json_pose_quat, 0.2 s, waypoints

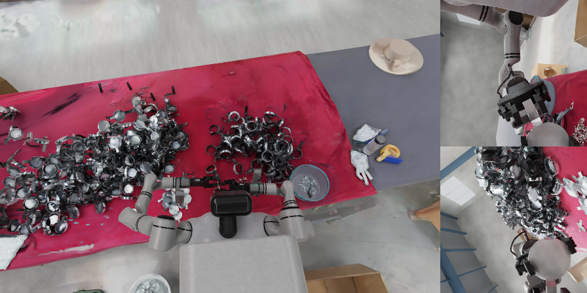R 237 9 240, 9 99 6, -57 10 -81, 30. L 275 35 214, 1 -99 -13, -16 13 -98, 55. Camera -170 31 1421, 47 -2 -88, -6 -100 -1
{"right": {"position": [0.237, 0.009, 0.240], "rotation": [0.703, -0.643, 0.236, 0.191], "gripper": 0.030}, "left": {"position": [0.275, 0.035, 0.214], "rotation": [0.051, 0.063, -0.748, 0.658], "gripper": 0.055}}

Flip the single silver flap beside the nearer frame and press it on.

{"right": {"position": [0.237, 0.016, 0.240], "rotation": [0.703, -0.644, 0.235, 0.192], "gripper": 0.026}, "left": {"gripper": 0.040}}
